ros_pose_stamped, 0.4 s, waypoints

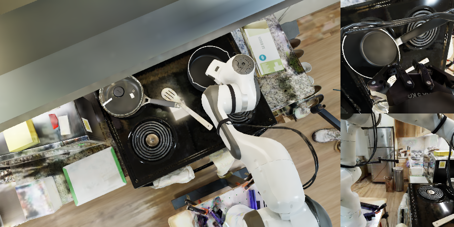R 605 -123 200, 3 1 -100, -98 18 -2, 45. Camera 452 177 1271, 13 -6 -99, -41 -91 0
pose: {position: {x: 0.6051, y: -0.1234, z: 0.1998}, orientation: {x: -0.641, y: 0.767, z: -0.003, w: 0.014}}
gripper: {position: 0.0448}

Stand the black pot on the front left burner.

pose: {position: {x: 0.6165, y: -0.1265, z: 0.1982}, orientation: {x: -0.642, y: 0.766, z: -0.011, w: 0.016}}
gripper: {position: 0.0436}
